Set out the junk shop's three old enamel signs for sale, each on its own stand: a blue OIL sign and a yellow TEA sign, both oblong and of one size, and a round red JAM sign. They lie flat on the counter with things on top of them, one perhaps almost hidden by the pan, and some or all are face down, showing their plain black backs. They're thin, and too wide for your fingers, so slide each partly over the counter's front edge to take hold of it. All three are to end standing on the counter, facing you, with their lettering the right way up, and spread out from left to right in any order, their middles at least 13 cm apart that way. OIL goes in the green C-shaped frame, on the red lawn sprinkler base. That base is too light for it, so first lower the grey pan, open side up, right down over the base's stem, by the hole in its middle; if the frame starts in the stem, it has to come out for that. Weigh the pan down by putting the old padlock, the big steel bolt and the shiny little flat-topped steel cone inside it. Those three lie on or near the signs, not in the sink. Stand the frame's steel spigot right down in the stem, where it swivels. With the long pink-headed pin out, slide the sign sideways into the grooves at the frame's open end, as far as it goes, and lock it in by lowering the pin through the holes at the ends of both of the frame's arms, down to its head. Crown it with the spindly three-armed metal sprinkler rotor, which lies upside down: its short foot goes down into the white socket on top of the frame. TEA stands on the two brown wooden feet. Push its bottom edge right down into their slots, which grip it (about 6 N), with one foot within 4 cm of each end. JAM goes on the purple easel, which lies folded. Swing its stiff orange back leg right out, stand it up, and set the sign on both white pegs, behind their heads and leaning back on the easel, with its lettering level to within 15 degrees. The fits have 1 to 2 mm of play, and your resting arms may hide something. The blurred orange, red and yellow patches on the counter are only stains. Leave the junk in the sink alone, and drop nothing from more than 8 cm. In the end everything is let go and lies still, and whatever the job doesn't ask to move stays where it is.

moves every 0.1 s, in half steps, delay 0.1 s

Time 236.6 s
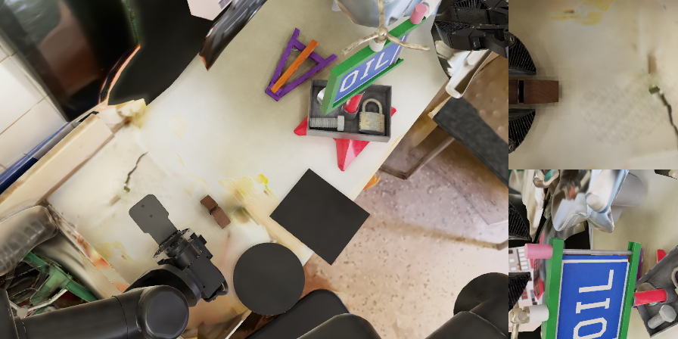C572 R569672364440561552433498426029e639654266 L458756292472591531576500566032e415655233

R498488490493498502500 L504478493
R500488492493498502500e504476504 L504482493
R498490493493498502500e504472501 L505484494
R500494494 L504484496
R498494493494498500500 L504486496
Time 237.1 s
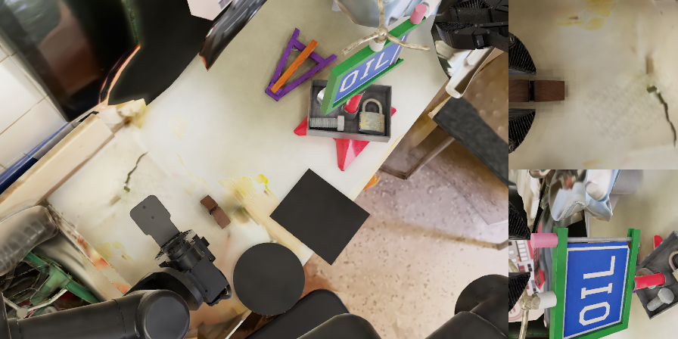C572 R568670362439563548435494425029e639650269 L459752291472591531576500566032e414652232

R498494496 L501490496
R492482482486496504500 L505474491e497474503
R488470465475494504500e497452527 L511458485e496462504
R493472481485496502500e499458518 L508468491
R503492500 L504490496
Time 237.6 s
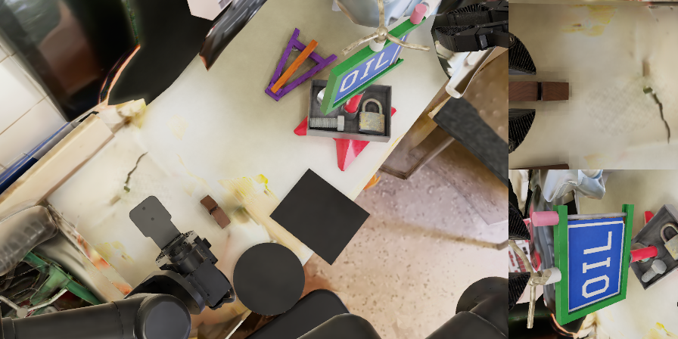C572 R566666357436567537438483424029e639645272 L461745289473591532575500566032e414649233

hold
hold
hold
R503502500499502501500e501502496
R506514500495502506500e502506491
R513530501491504510500e503514484
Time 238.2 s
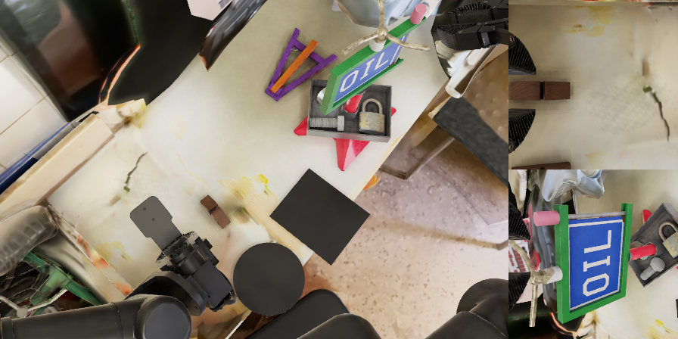C572 R567668357435567536438480425029e639645271 L461745289473591531575500566032e414648233

R523548499484508515500e505522477
R527560497480512519500e506528470
R532574494477514525500e504534463
R535590488475514531500e504542457
R537606483472516531500e499548453
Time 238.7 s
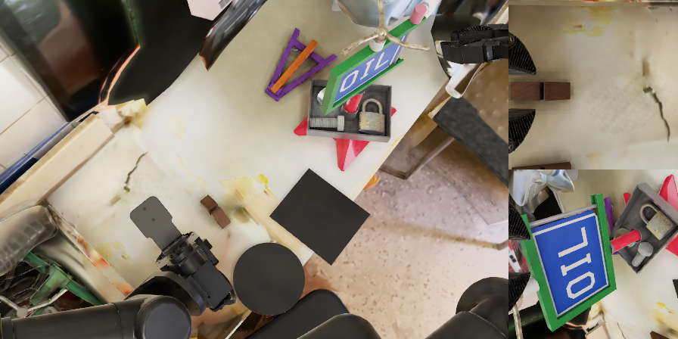C572 R574685356425558532438454437029e639653263 L461745289473591531575500566032e414648233

R533616473469518534500e496552451
R528624463469520537500e493556445
R523636451469520540500e487560440
R512642436469520540500e481562440
R498644422469520540500e476564440
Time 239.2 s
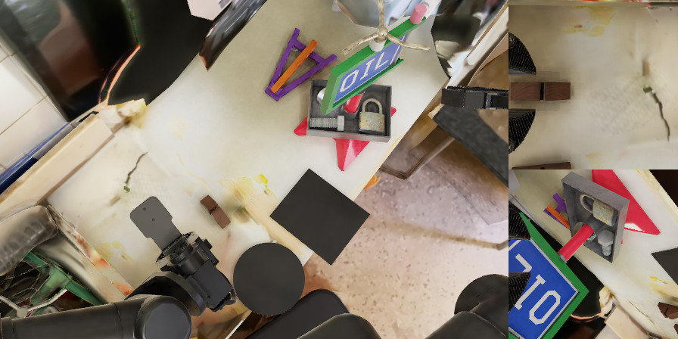C572 R580713346415541532448425459029e637665252 L461745289473591531575500566032e414648233

R482640413471518541500e470564441
R466636404472516540500e465562444
R449626395474514538500e460560445
R437612391475512537500e458556448
R427596390478510534500e457550453
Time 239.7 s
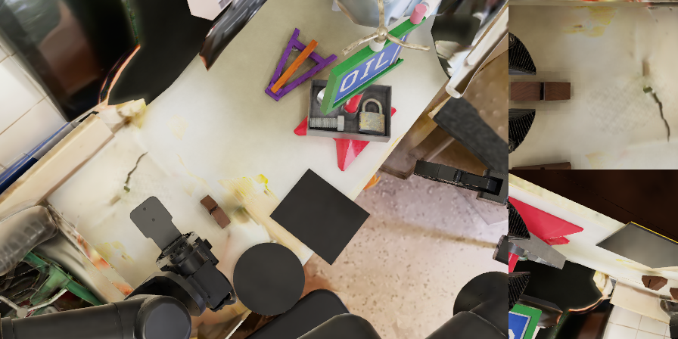C572 R569747320409517537477404486029e628680237 L461745289473591531575500566032e414648233

R423580395482508532500e457544458
R422562402482506529500e458538462
R426548414484506523500e463532469
R436532431490504520500e469524475
R451522447492502515500e477518484
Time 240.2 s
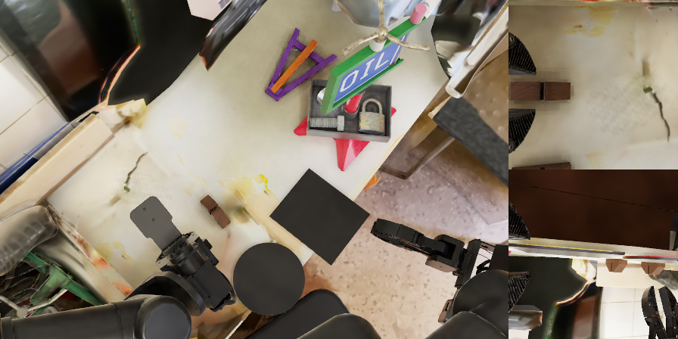C572 R554759299409503540496400498029e620688229 L461745289473591531575500566032e414648233

R470512470495500509500e484512491
R487504488e493506496
R496502499
hold
hold
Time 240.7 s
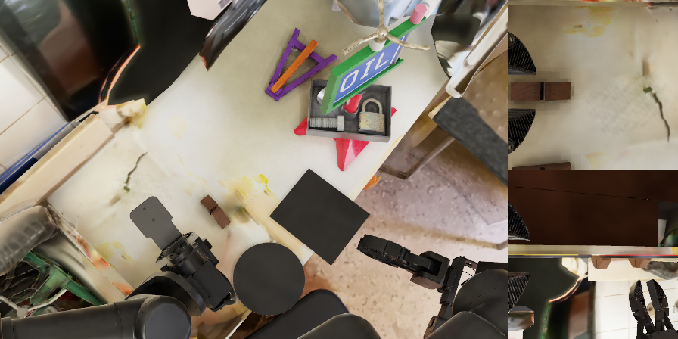C572 R550761296408500540500400500029e617690228 L461745289472591531575500566032e414648233

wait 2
R487498505
R476498508
R469496510500498500500
R469496510
R469496513
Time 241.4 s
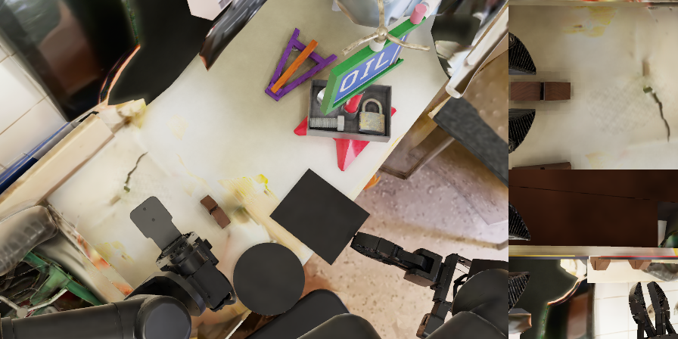C572 R546761297408501540499400500029e616691228 L461745289472591531575500566032e414648233

R469498513
R469498513
R479496508
R489496503500500503470
R497498500500500500470
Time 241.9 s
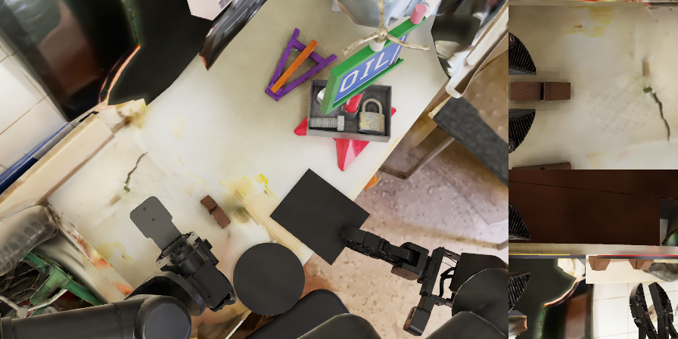C572 R540760300408500540500400500023e615693229 L461745289472591531575500566032e414648233

R497500500500500500477
R499500499500500500494
hold
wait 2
R500460500
R500420500
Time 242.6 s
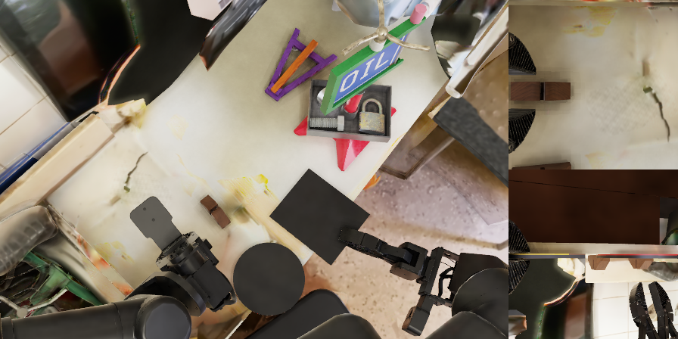C572 R540758300408501540499400501004e616690227 L461745289472591531575500566032e414648233

R524394500488502495496
R544394499473504489496
R555394496468504485496
R555394496468504482496
R554394495468504482496e556356489
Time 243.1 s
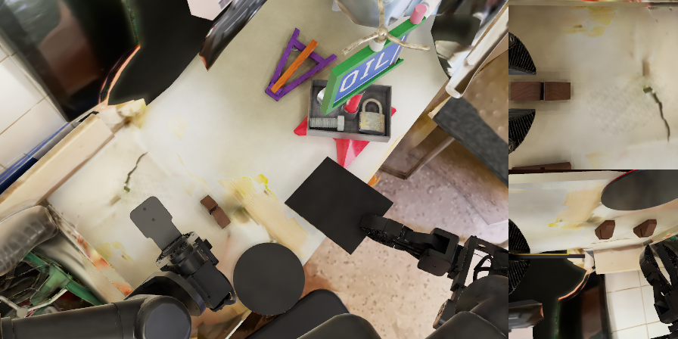C572 R549732301411518542492403524004e626668218 L461745289472591531575500566032e414648233

R552396493468502482496e551342503
R552402490466502480496
R553400492468502482496
R552400493468502482496
R552402493466502480496
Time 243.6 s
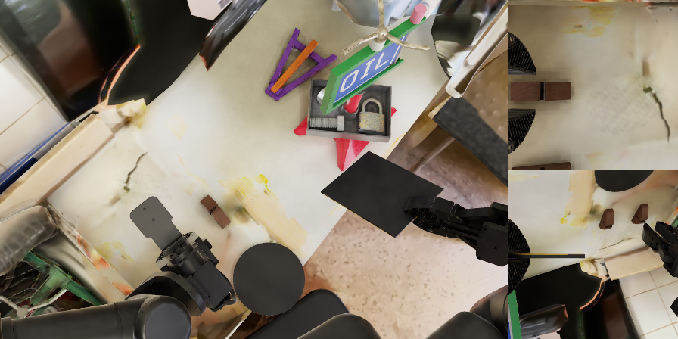C572 R563702301417543537482418554004e631628220 L461745289472591531575500566032e414648233

R552402493465502479496
R553402492465502479496
R532446494480500487496
R517490496494500492496e483458519
Re495488509
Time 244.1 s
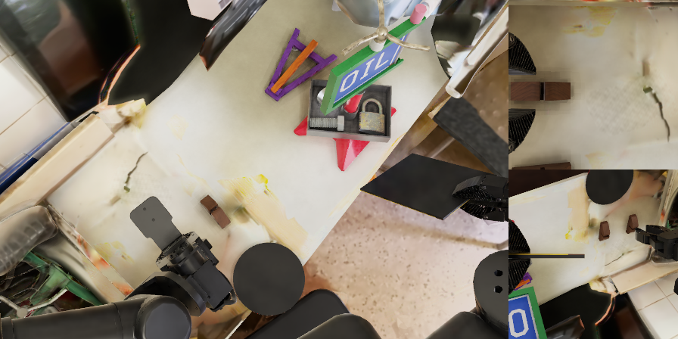C572 R571688300423557529475431568004e625601225 L461745289472591531575500566032e414648233

hold
hold
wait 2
L499488499503508500494
L496478496503516500494
L491470495503518503495
